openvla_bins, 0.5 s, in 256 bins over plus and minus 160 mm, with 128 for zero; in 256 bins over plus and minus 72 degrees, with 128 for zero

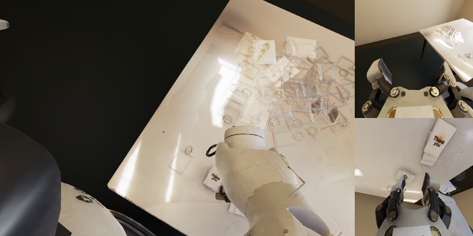R 122 171 922, 0 40 91, -4 91 -40, 44. L -397 -254 824, 79 -39 47, 57 74 -35, 126. Camera 962, 0 -40 -92

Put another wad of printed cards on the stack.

155 148 120 128 135 144 90 128 128 128 128 128 128 255
